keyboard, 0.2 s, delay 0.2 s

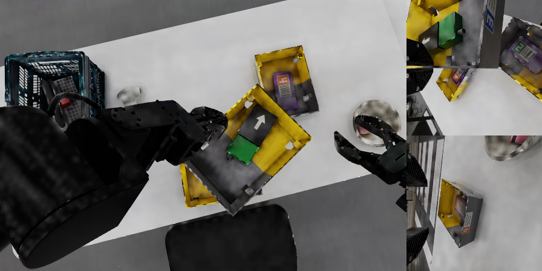R 351 683 99, -46 60 66, -82 1 -58, 58. L 24 514 88, 52 81 27, -67 20 71, 3. Camera 853, -1 99 12, 100 1 0

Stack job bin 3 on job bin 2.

L> d1 f22 s9 e5 x3
